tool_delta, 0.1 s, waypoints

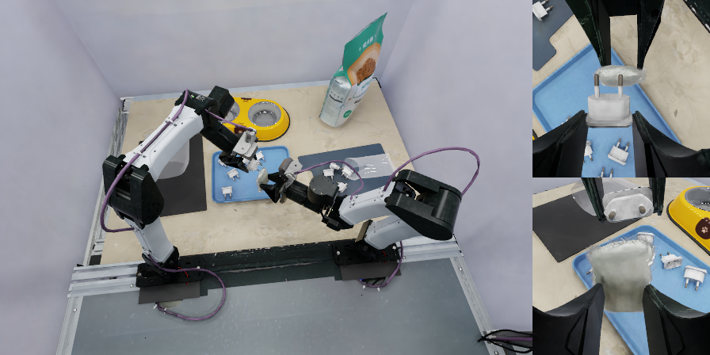R -18 745 403, -86 2 51, 51 -1 86, 34. L -60 689 433, 71 65 -27, -49 18 -85, 38. Camera 889, -2 87 49, 100 2 0

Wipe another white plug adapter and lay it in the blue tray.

R499500500500500501466 L498504500500500500462
